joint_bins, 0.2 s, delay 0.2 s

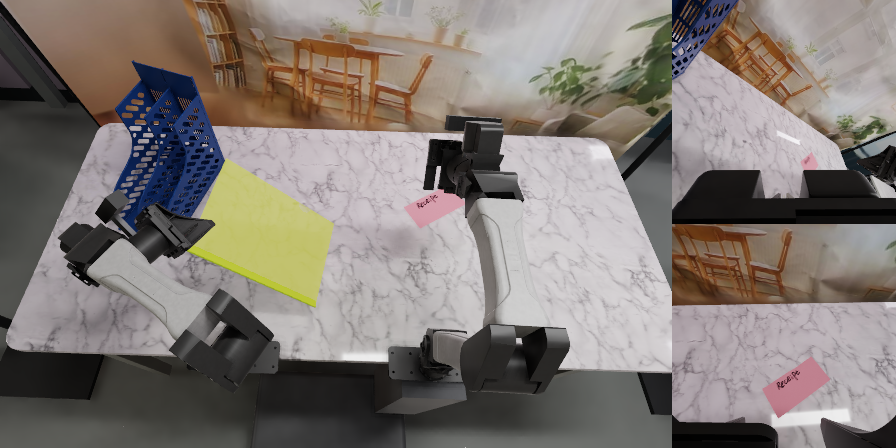R joints -1 72 72 -40 1 0, 341 -231 235, 76 -3 -65, -3 -100 0, 74. L joints 60 62 56 -76 75 29, 202 257 244, 86 -45 -26, -10 -64 76, 5. Camera -150 -1 894, 49 1 -87, 4 -100 1

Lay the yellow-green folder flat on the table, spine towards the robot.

128 128 128 128 128 128 253 127 138 108 122 129 149 0
